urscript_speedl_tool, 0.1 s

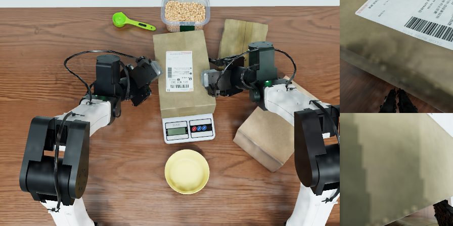R 112 847 440, -63 59 50, -5 -68 73, 54. L -65 849 420, 60 57 56, 55 21 -81, 0. Camera 921, -2 94 35, 100 2 0

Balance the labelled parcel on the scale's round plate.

speedl(in_tool([0.000, 0.000, 0.000, 0.00, 0.00, 0.00]), a=5) # right
rq_move(100) # right
speedl(in_tool([-0.005, -0.010, -0.004, 0.03, 0.00, -0.02]), a=5) # left
rq_move(255) # left
